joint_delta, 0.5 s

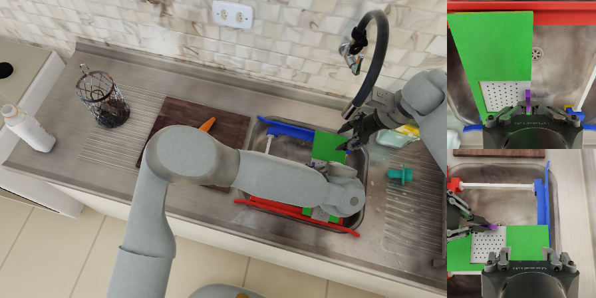R joints 44 75 -111 50 68 -10 -68, 641 -127 228, 1 31 -95, 100 0 1, 56. L joints 146 83 -95 -89 19 4 67, 555 -77 172, 51 1 -86, 0 100 1, 9. Camera 173 102 1025, 40 11 -91, 27 -96 0

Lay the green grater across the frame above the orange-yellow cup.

R496502504491498500490501 L520503477516514484511491
